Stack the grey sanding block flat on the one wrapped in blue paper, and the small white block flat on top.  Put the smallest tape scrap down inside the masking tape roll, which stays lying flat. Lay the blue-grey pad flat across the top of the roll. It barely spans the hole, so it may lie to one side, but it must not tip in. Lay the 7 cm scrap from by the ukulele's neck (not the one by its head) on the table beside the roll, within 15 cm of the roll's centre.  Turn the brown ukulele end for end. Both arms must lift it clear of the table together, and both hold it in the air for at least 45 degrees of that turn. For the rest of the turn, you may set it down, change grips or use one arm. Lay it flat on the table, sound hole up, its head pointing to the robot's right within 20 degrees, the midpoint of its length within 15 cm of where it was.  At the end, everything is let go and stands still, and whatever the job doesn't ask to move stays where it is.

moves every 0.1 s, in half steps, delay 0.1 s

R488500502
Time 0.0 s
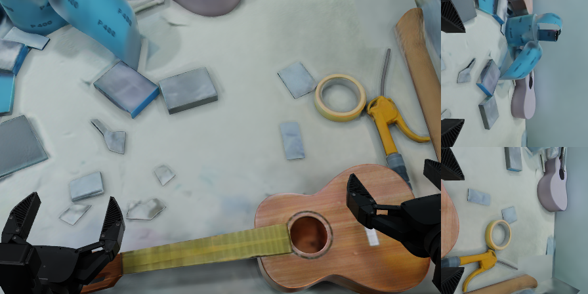C565 R562658317482557580598502520108e601644198 L449662311506529596600500494109e443635164

R475498503498498500500
R449502505496494499460e502516549
R434504511496492499460e502516563
R442508510496490499460
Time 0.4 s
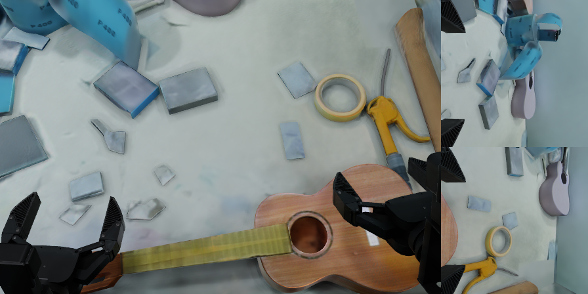C565 R556659318481559579598502522097e600647203 L449662311506529596600500494109e443635164

R442512510496490499463
R434518509494490497479
R426518508494488497488e495510564
R426518510494488499500e505502565
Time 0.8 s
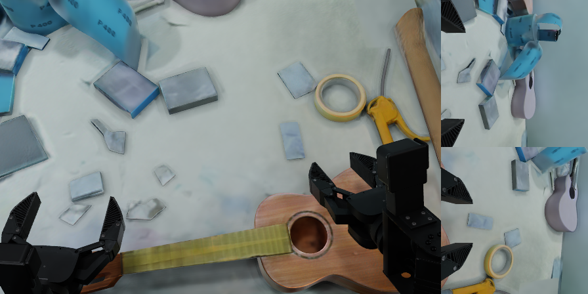C565 R543662319477562575596501528054e596650214 L449662311506529596600500494109e443635164

R432524511492488497500
R430522509494488497500
R428522510494488497500e486502559
R428524508492488497500e494498562
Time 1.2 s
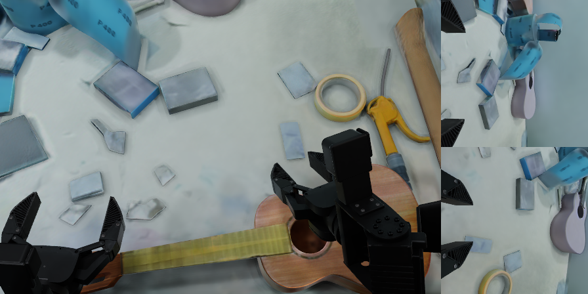C565 R529667321472566570593501536052e593652225 L449662311506529596600500494109e443635164

R434524509494488497500
R432524509494488497500
R428526508492488497500
R430524509495488495500e484490562
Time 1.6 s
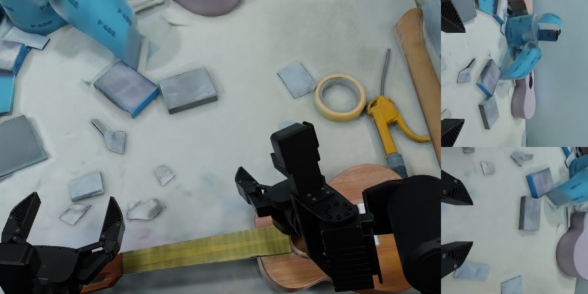C565 R516672322468570564590501543052e590652236 L449662311506529596600500494109e443635164

R432524509495490495500e493484566
R436528510495488493500
R434524509495488495500
R430524509494488497500
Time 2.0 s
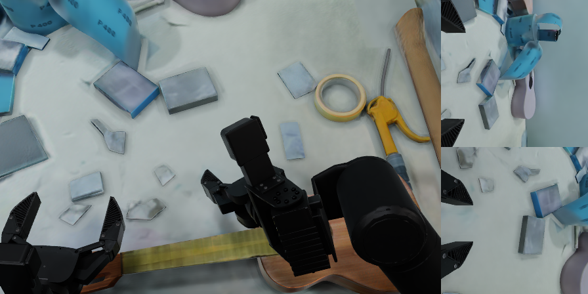C565 R503678324466574558587500550052e585650247 L449662311506529596600500494109e443635164

R430526509495488495500e474480559
R434526507495488495500e479474564
R464514509499494496500
R469510508498496498500
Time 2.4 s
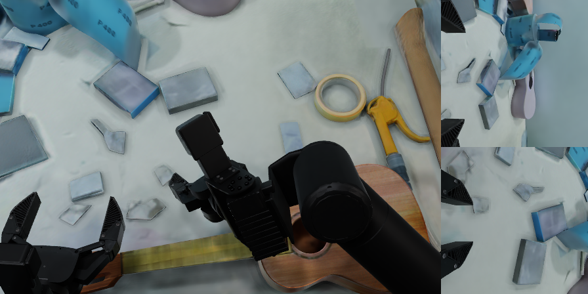C565 R490682325463577553583501556052e579647256 L449662311506529596600500494109e443635164

R465514505496494497500e485484534
R463514503496494497500e487480539
R473512506499494496500
R477510505
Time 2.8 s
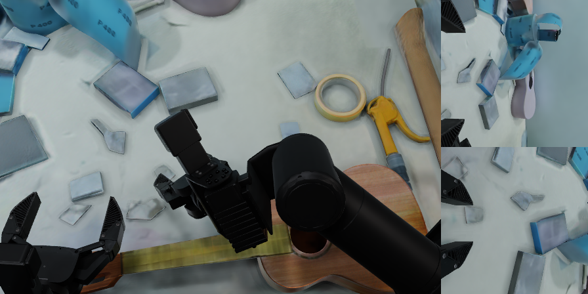C565 R484685326463578550581501559052e576644262 L449662311506529596600500494109e443635164

R481506504
R484506502498498500500e499486522
R486504502e502482527
R493504507501498496500
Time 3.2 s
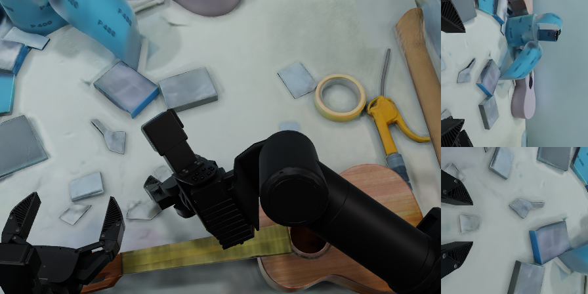C565 R479686326462579548579501561052e574643265 L449662311506529596600500494109e443635164

R492506503
R488506500500496498500
R492504501e504486519
R498502502e506488515
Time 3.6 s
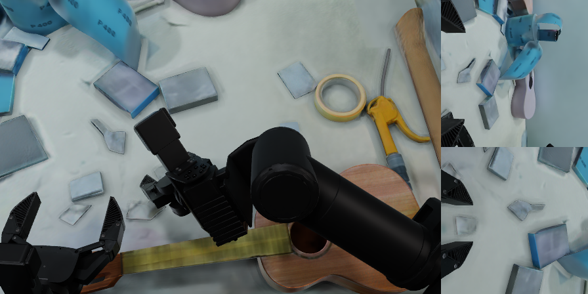C565 R477687326462580547578501562052e574641267 L449662311506529596600500494109e443635164

R503502504
R502502502
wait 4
R499504504
R497508506
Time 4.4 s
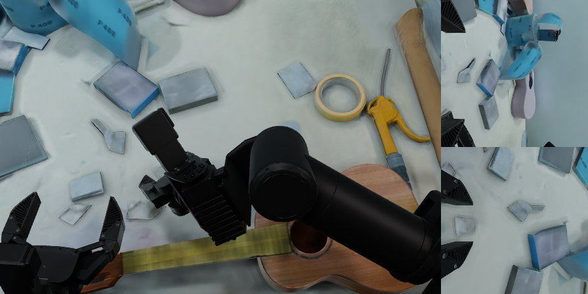C565 R477688326462580547578500562052e574640269 L449662311506529596600500494109e443635164

R493510505
R492510503498498500500e504488515
R494510503498496500500e508484519
R499510508
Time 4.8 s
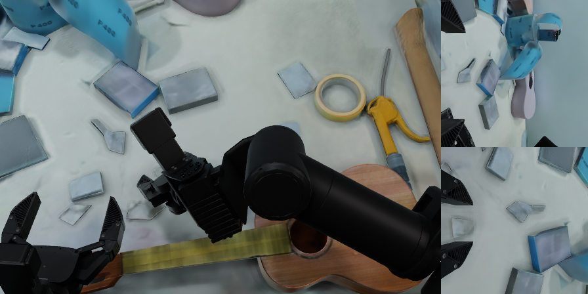C565 R476689327462580547578500562052e574639270 L449662311506529596600500494109e443635164

R499512508
R495512505500498500500
R492510503
R494506503e504488513
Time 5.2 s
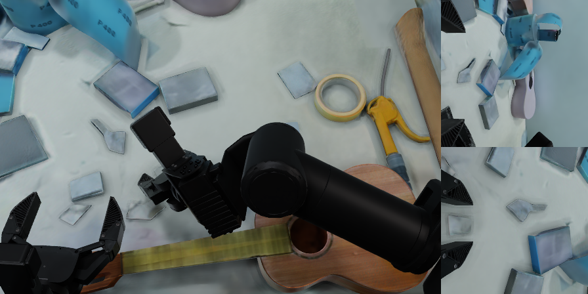C565 R476692329462580546577500564052e574637272 L449662311506529596600500494109e443635164

R496508499e508488513
R504512503
R502516498
R502510500
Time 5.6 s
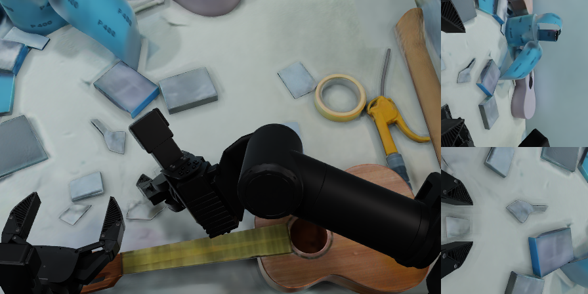C565 R475694329462580546577500564052e575636273 L449662311506529596600500494109e443635164

R500508498
R500510498
R500512498
R501512496e509492507
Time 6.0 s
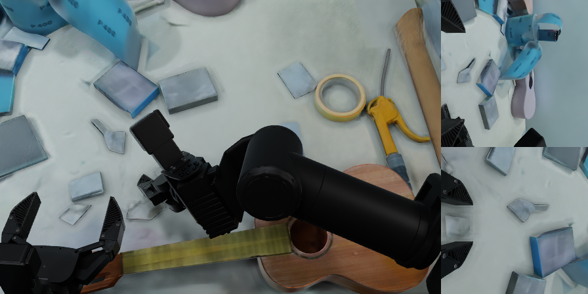C565 R475695330462580546577500564052e575636273 L449662311506529596600500494109e443635164

R501510496e509490509
R504512499
R500500500500500500500
R500500500
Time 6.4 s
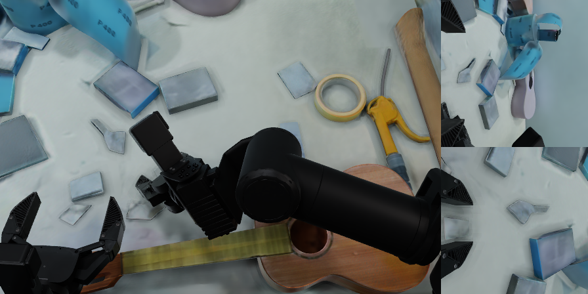C565 R474695330461579547577500564052e575635275 L449662311506529596600500494109e443635164

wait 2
R501498496
R503494496
R501494496500500500460
R502496498500500500460
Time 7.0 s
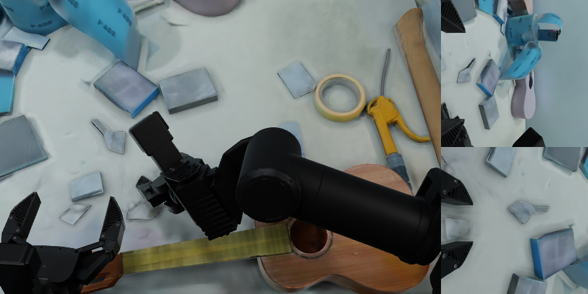C565 R474695329461580546577500564052e575634275 L449662311506529596600500494109e443635164

R500498498500500500460
R500500498500500500475
R500500498500500500475
R500500498500498502475
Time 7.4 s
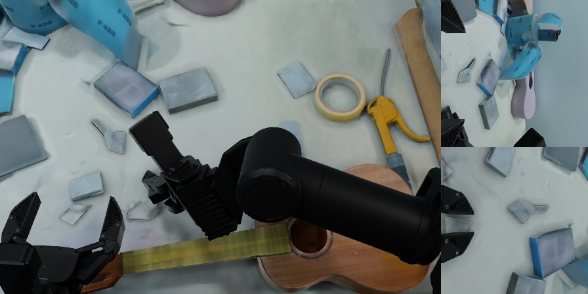C565 R474695329461580547577500564025e575634275 L449662311506529596600500494109e443635164

R508482503500500502490
R517466508500504500490
R536460519500512500490
R553462527502518500490
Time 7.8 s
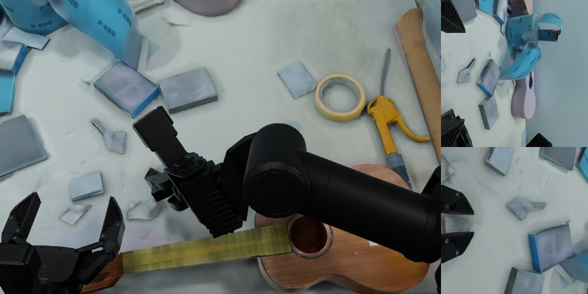C565 R476692329462580547578500563025e577634275 L449662311506529596600500494109e443635164

R557472528500518500490
R557480526500520502490
R562484531500526502490
R563488527500526500490
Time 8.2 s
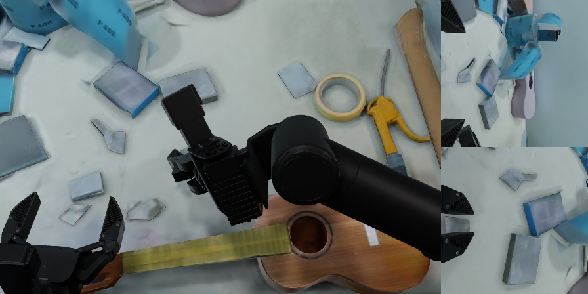C565 R489685336470580553587500550025e583634274 L449662311506529596600500494109e443635164

R561488526500524502490
R563488527500526502490
R565490529500526500490
R563492527500524502490
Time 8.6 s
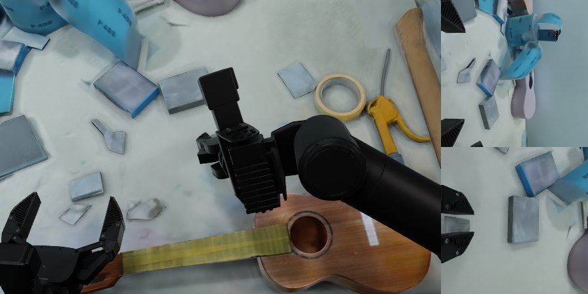C565 R502683341480580557594500533025e588635271 L449662311506529596600500494109e443635164

R565492529500526502490
R561494526500524500490
R534496515500514500490
R529498512500512500490
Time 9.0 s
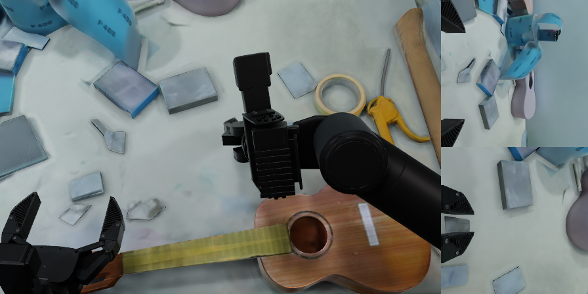C565 R514682347490580560599500517025e591636269 L449662311506529596600500494109e443635164

R529496512500512502490
R530496514500512502490
R527498512500510500490
R519500509500508500490
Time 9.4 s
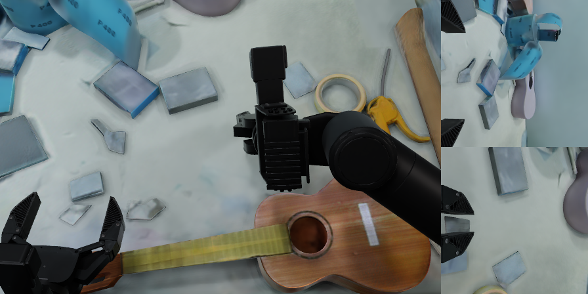C565 R520681349494580560600500509025e593636268 L449662311506529596600500494109e443635164

R517500506500506500490
R515500506500506500490
R513500506
R513500506500506500490
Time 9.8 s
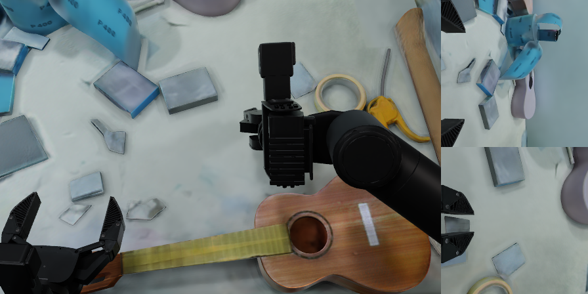C565 R523681350497579561600500505025e593636268 L449662311506529596600500494109e443635164

R513500508500506500490
R509500505
R504500503
hold
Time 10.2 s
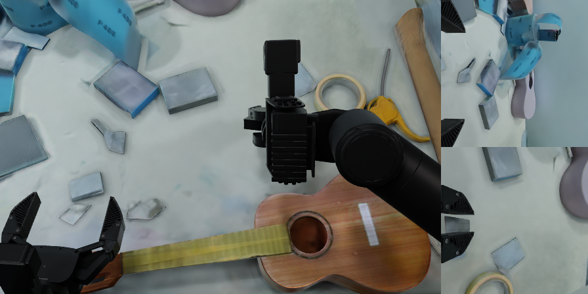C565 R525681351499579561600500502025e594636268 L449662311506529596600500494109e443635164

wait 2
R515500508500504502490
R532500514
R555500524500514500490
R567500527500522498490
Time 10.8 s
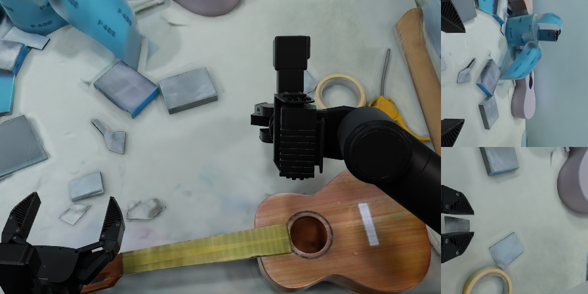C565 R529681353500579561600501499025e595635267 L449662311506529596600500494109e443635164

R554500521500518500490
R555502524500520500490
R563504527500526500490
R556504522500522500490
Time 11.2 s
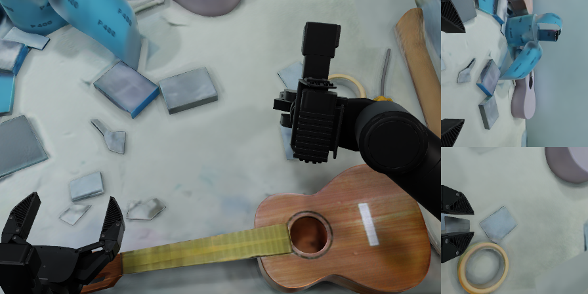C565 R541681358509579560599501484025e598635267 L449662311506529596600500494109e443635164

R554506521500520500490
R563508527500524498490
R557508524500522498490
R552518521500522500490
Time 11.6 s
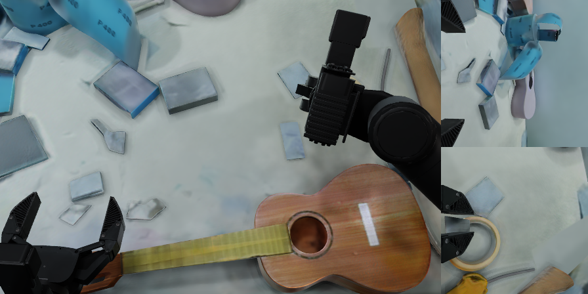C565 R552682363519579558595500469025e598635266 L449662311506529596600500494109e443635164

R553528523500526500490
R534522515498516500490
R511520508498506502490
R503522508500504502490
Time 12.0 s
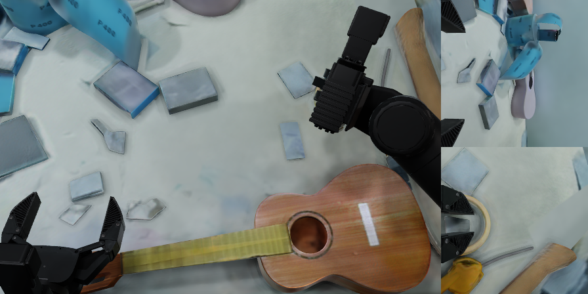C565 R561686366526580555590500457025e597635267 L449662311506529596600500494109e443635164

R503526506
R500526502
R498520500
R498514500
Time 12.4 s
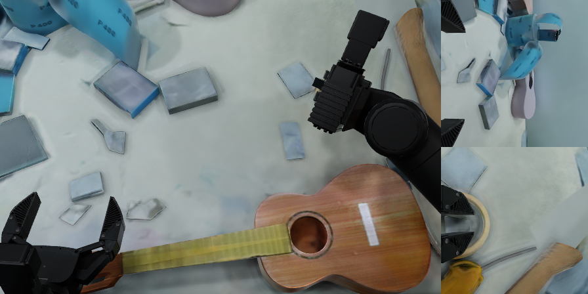C565 R562691368527580554589501455025e595636267 L449662311506529596600500494109e443635164

R498508500500500500514
R498504500500500500509
R496502499500500500507
R496502499
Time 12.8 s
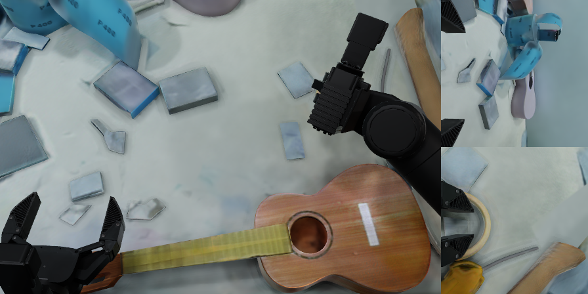C565 R562692368527580554589500455032e595636267 L449662311506529596600500494109e443635164

hold
hold
hold
R498492500
R498484498
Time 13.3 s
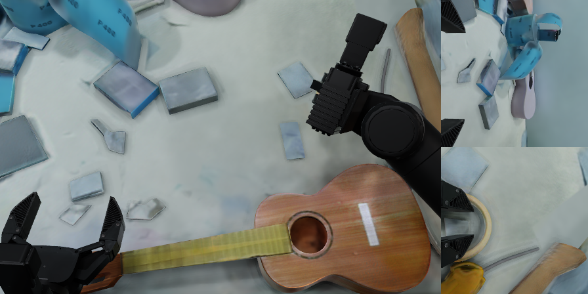C565 R562692367527580554589500455033e595636267 L449662311506529596600500494109e443635164

R493462493
R491446491500498500500
R480450483496492503523
R471458476491486505522
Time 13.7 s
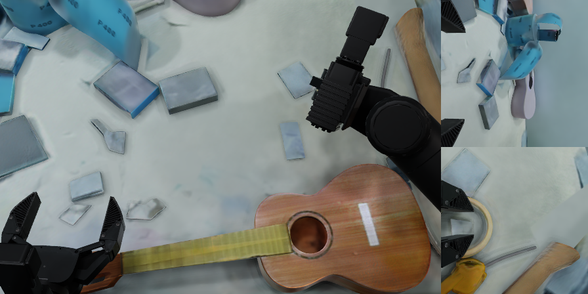C565 R560686365526581553590500456035e596635267 L449662311506529596600500494109e443635164

R466476471485480506517
R462490471479474509506
R464500469477474509500
R470504472477474505500
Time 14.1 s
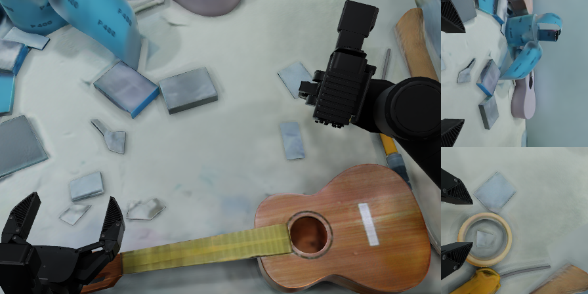C565 R551683358513589544596501471054e597632269 L449662311506529596600500494109e443635164

R468508471477474505500
R466508471475474503500e503460537
R466508471476474501500e500454542
R478506481480476499500
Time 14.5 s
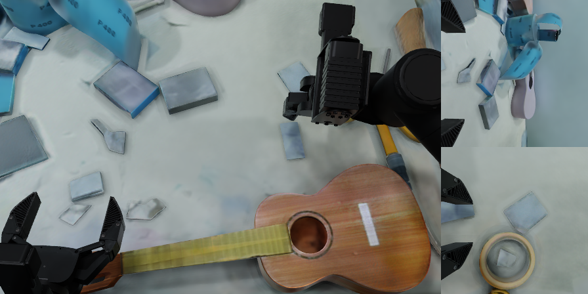C565 R543685350502596529599501489054e597628274 L449662311506529596600500494109e443635164

R484506488486484500500
R484504488488486498500
R484504486490486499500e499466526
R485504490492490499500e504460527
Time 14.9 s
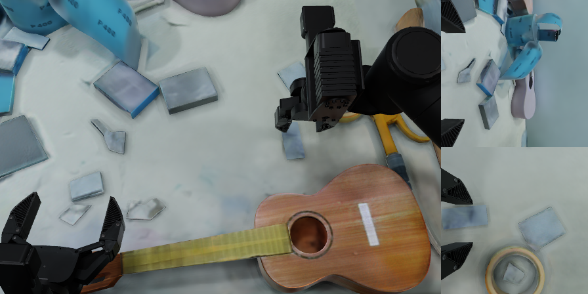C565 R540687347500598519600500501054e594623279 L449662311506529596600500494109e443635164

R499502496494492497500
R497502496494494499500
R494500497494496499500
R493500495494494499500e498472518
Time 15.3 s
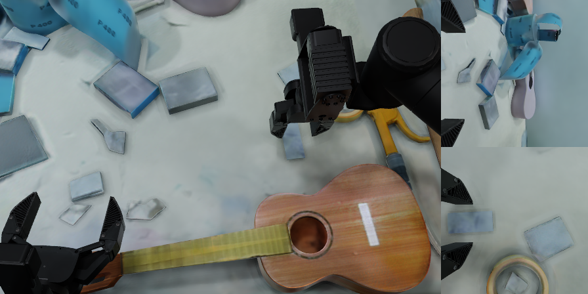C565 R537688345499599513600501507054e594617283 L449662311506529596600500494109e443635164

R491502495494492499500e502466518
R500500498496494497500
hold
hold
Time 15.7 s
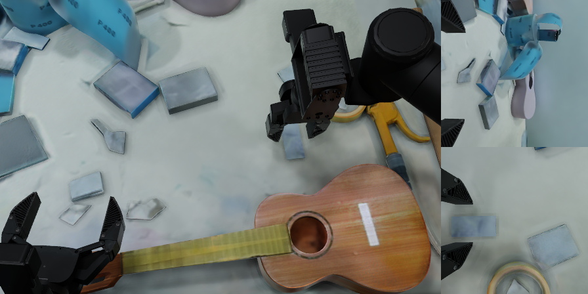C565 R536689344498600509599501511054e593613286 L449662311506529596600500494109e443635164

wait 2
R499504504
R499508506
R499510506
R499510506
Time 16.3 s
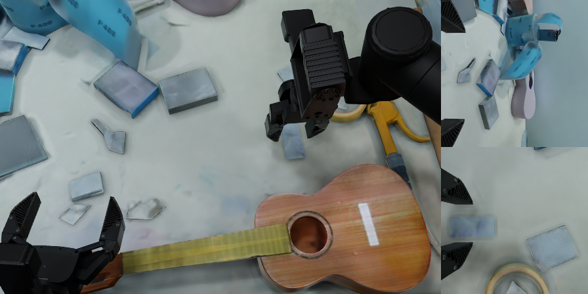C565 R536690344498600509599501511054e592613286 L449662311506529596600500494109e443635164

R499512508e499482510
R499512508e498480512
R507508511
R505510511
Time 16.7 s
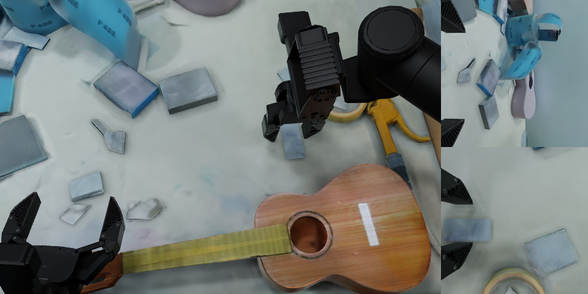C565 R535692345498600509599501511054e591611288 L449662311506529596600500494109e443635164

R501510508
R499506504
R502506502
R500510500
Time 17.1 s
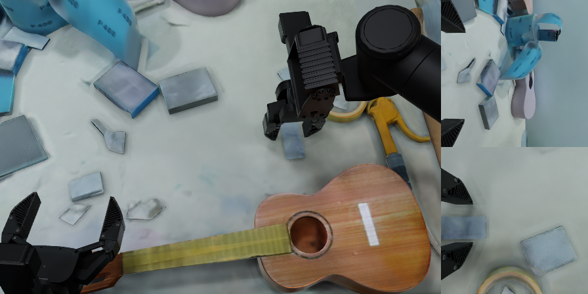C565 R535694347498600509599501511054e590611288 L449662311506529596600500494109e443635164

R500514500
R500510498
R500510498
R500510498
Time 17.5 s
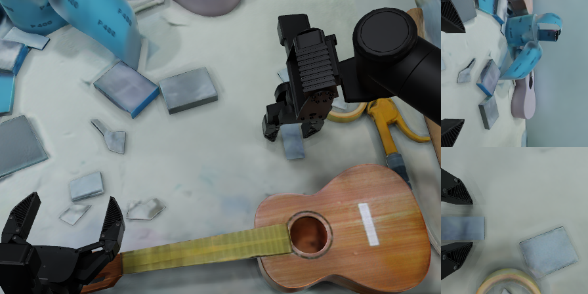C565 R535695347498600509599501511054e589611288 L449662311506529596600500494109e443635164

R502512498
R502510498
R500510498
R500510498
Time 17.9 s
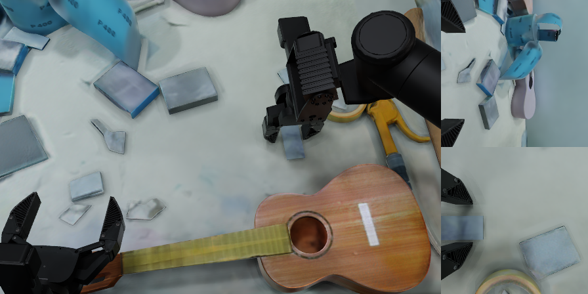C565 R535697347498600509599501511054e589612288 L449662311506529596600500494109e443635164

R500510498
R500500500
hold
hold
